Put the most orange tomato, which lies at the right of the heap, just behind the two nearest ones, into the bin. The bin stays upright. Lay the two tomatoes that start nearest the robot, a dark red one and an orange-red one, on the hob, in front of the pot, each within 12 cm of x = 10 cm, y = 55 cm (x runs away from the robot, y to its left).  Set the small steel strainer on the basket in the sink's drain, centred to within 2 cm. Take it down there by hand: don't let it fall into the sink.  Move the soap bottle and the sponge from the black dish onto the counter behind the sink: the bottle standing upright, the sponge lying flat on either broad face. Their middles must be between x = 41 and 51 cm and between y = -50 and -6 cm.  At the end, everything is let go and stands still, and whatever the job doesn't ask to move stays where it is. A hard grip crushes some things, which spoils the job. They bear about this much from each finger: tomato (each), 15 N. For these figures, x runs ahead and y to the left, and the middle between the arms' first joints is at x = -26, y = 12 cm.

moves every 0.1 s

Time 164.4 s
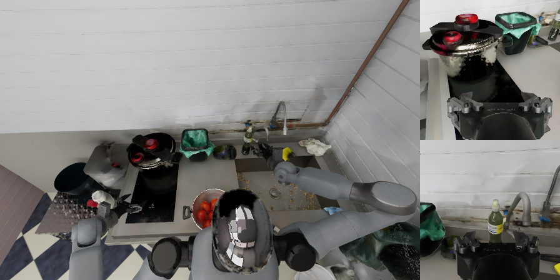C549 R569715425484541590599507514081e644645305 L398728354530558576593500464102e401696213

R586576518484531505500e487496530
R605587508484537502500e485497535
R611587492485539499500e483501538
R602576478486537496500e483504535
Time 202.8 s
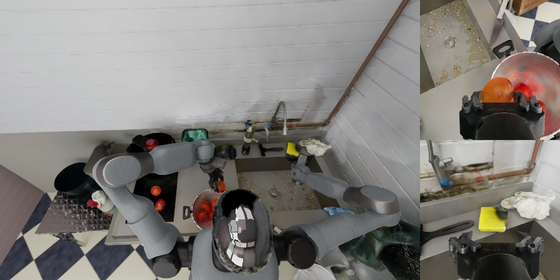C549 R640755432532552579592502461093e649664306 L508720362530595492458506410063e424608319

L504483576510508498500e509511525
L498483585512508499500e509514527
L490484590513508501500e510517529
L482485591512507503500e511519529
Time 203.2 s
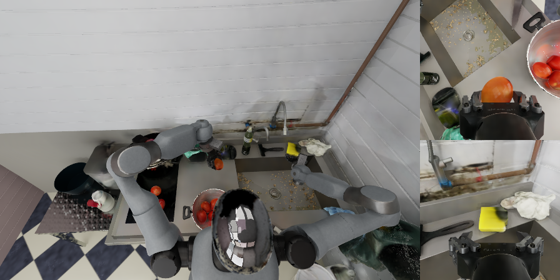C549 R640755432532552579592502461093e649664306 L505715395528596503445519419063e428614330

L474486590512506505500e511521529
L465487588512505508500e511522528
L459489580511504509500e511523526
L455492572509503510500e510523524
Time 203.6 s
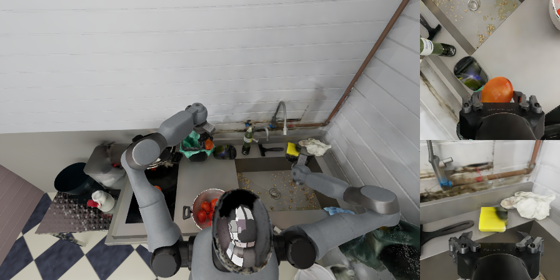C549 R640755432532552579592501461093e649664306 L489712428516597516435523427063e432622341

L453493562507502510500e510522522
L456494551506501510500e509519518
L460494540505499509500e506516514
L470496527503499506500e505512510
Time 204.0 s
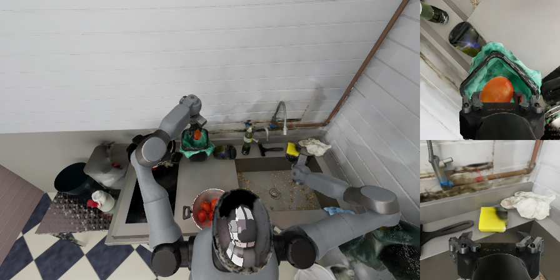C549 R640755432532552579592501461093e649664306 L472710446502597523431518430063e435629347

L483498516502500503500e503507506
L493499507e501503503
L499500501
hold
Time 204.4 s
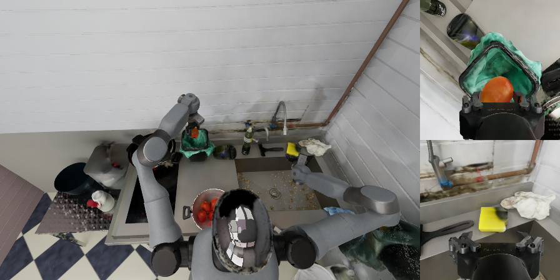C549 R640755432532552579592501461093e649664306 L469710449501597524431518430063e436632349

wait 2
L501510504499500500500e503508506
L503538512497500500500e507528519
L504574517494501500500e511553531
L504602514491501499500e514572534
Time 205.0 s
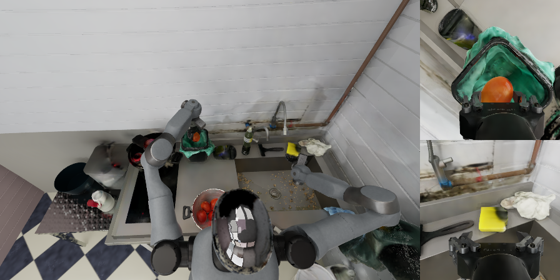C549 R640755432532552579592501461093e649664306 L470730454500598518429513430063e439645356

L499609506491499499500e514577528
L495597498492497499500e511568518
L496564495494498499500e508545509
L499525499e504519503
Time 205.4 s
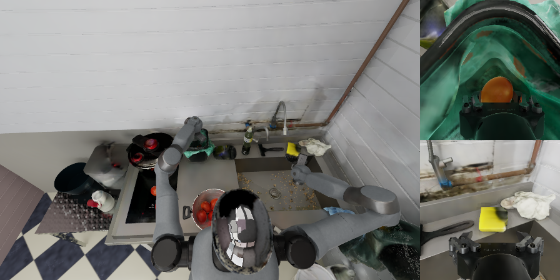C549 R640755432532552579592501461093e649664306 L469764453500600508430506428063e444669363

L499502503
L499498502
L500499501
hold
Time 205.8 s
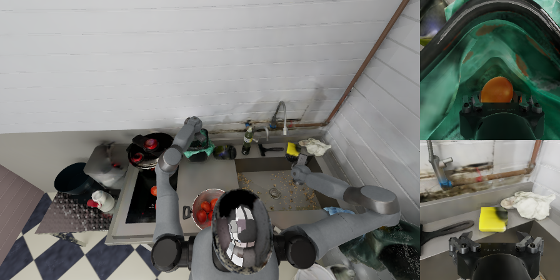C549 R640755432532552579592501461093e649664306 L469764453501600508431506428063e444669364

L500499501501500500514
L500499500500500500512
L500500499500500500509
hold
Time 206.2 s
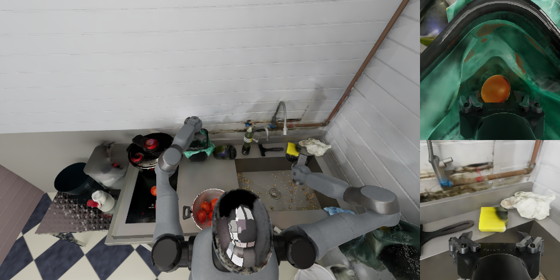C549 R640755432532552579592501461093e649664306 L469763453501600509431507428075e443668363

L500488499501500500500
L499473500502500500500
L499456500504500500500
L502449497504500500500
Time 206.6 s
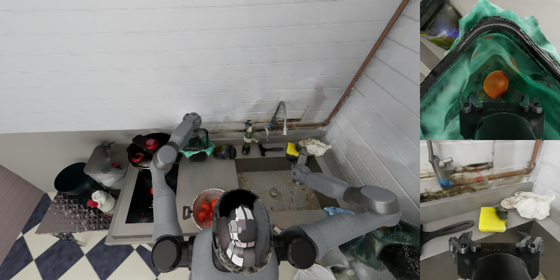C549 R640755432532552579592501461093e649664306 L468751454500599513431509428075e439660361

L503445495504500500500
L504446494505501500500
L502446493505501500500e488461484
L501446492505501500500e491461483
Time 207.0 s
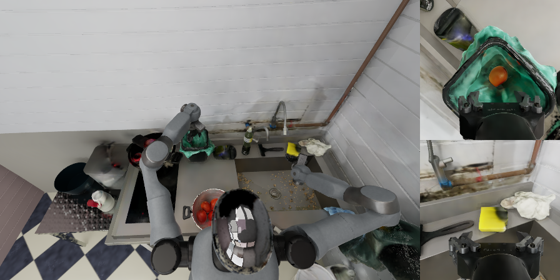C549 R640755432532552579592501461093e649664306 L469728452501598520431515429075e434646356

L500450493505500501500
L499454492504500501500
L501475494
L501493498
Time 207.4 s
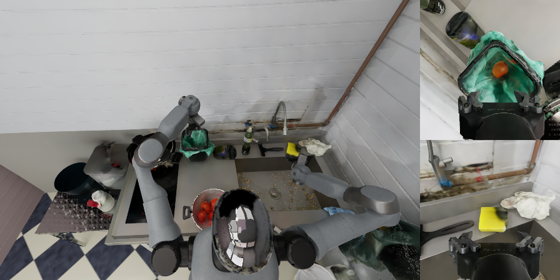C549 R640755432532552579592501461093e649664306 L469713450500597525431518430075e431637351

L500503498
L500502498
L500501498
hold
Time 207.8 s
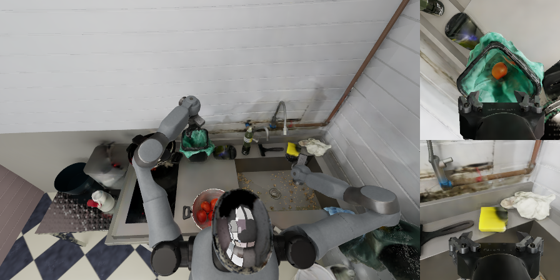C549 R640755432532552579592501461093e649664306 L469713449500597524431517430075e431637351

hold
hold
hold
hold
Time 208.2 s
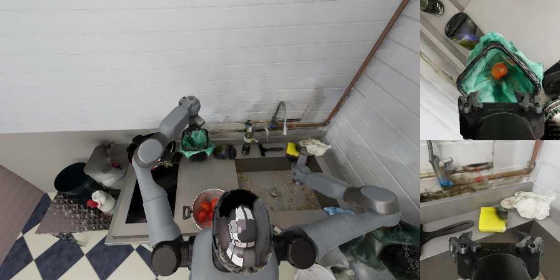C549 R640755432532552579592502461093e649664306 L469713449500597524431517430075e431637351

hold
hold
hold
hold
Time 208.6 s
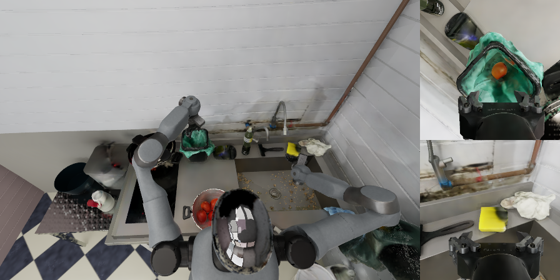C549 R640755432532552579592502461093e649664306 L469713449500597524431517430075e431637351

hold
hold
hold
hold
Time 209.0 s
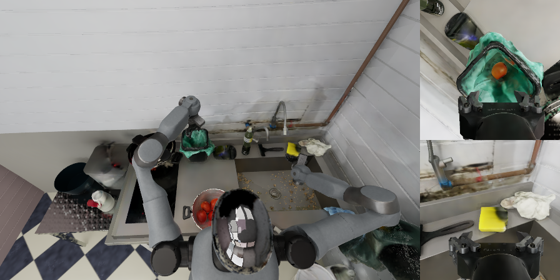C549 R640755432532552579592502461093e649664306 L469713449500597524431517430075e431637351

done
